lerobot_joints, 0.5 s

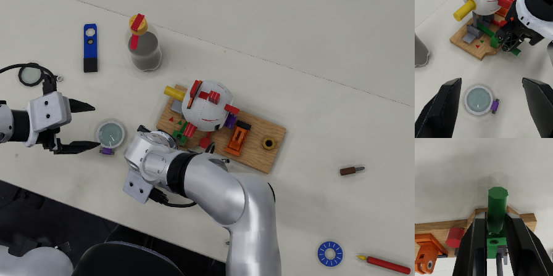R joints -110 0 111 19 14 14 55, 269 76 37, 25 -7 -96, 23 97 -1, 14. L joints -79 110 -102 -10 -70 -10 -47, 247 200 130, 39 -71 -58, -87 -49 1, 56. Camera 84 -55 941, 24 8 -97, 31 -95 0
{"right_j1.pos": -110.2, "right_j2.pos": 0.5, "right_j3.pos": 111.1, "right_j4.pos": 18.7, "right_j5.pos": 13.7, "right_j6.pos": 14.2, "right_j7.pos": 55.2, "right_grip.pos": 17, "left_j1.pos": -79.3, "left_j2.pos": 110.2, "left_j3.pos": -101.9, "left_j4.pos": -10.1, "left_j5.pos": -70.4, "left_j6.pos": -10.4, "left_j7.pos": -47.5, "left_grip.pos": 69}

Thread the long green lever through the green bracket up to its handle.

{"right_j1.pos": -109.9, "right_j2.pos": 0.7, "right_j3.pos": 111.5, "right_j4.pos": 20.7, "right_j5.pos": 13.4, "right_j6.pos": 12.4, "right_j7.pos": 55.6, "right_grip.pos": 0, "left_j1.pos": -79.3, "left_j2.pos": 110.2, "left_j3.pos": -101.9, "left_j4.pos": -10.1, "left_j5.pos": -70.4, "left_j6.pos": -10.4, "left_j7.pos": -47.5, "left_grip.pos": 70}
